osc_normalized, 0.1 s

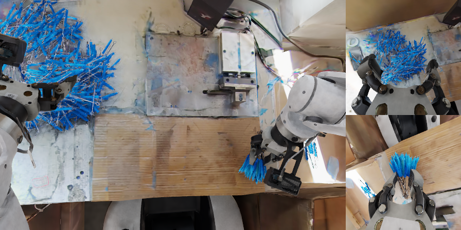R 266 -135 56, -48 11 -87, 36 93 -9, 32. L 452 359 199, 78 -18 -60, -23 -97 -1, 120. Camera 298 200 722, 12 -17 -98, -2 -99 17

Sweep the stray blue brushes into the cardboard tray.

[0.002, 0.045, -0.017, -0.021, -0.002, -0.010, 1.00, 0.000, 0.000, 0.000, 0.000, 0.000, 0.000, -1.00]
